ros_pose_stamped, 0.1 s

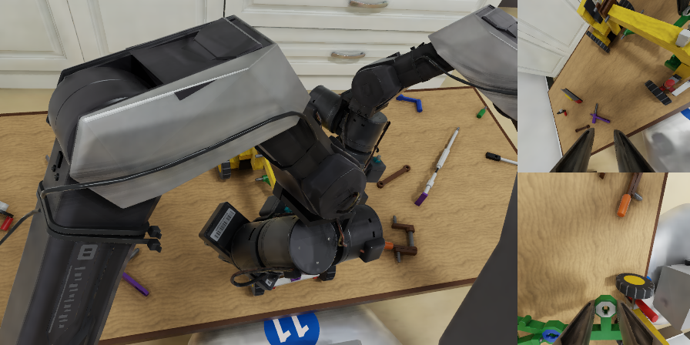R 281 -72 374, -31 24 -92, -95 -7 31, 25. L 190 130 481, 42 37 -83, -50 -67 -55, 25. Camera -39 181 992, 54 -20 -81, -19 -97 12
right_pose: {position: {x: 0.2813, y: -0.0715, z: 0.3737}, orientation: {x: 0.703, y: -0.682, z: -0.200, w: 0.024}}
right_gripper: {position: 0.0249}
left_pose: {position: {x: 0.1899, y: 0.1302, z: 0.4805}, orientation: {x: -0.903, y: 0.316, z: -0.142, w: 0.254}}
left_gripper: {position: 0.0247}

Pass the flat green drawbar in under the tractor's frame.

right_pose: {position: {x: 0.2745, y: -0.0470, z: 0.3636}, orientation: {x: 0.705, y: -0.681, z: -0.197, w: 0.028}}
right_gripper: {position: 0.0000}
left_pose: {position: {x: 0.1899, y: 0.1393, z: 0.4735}, orientation: {x: -0.921, y: 0.245, z: -0.160, w: 0.256}}
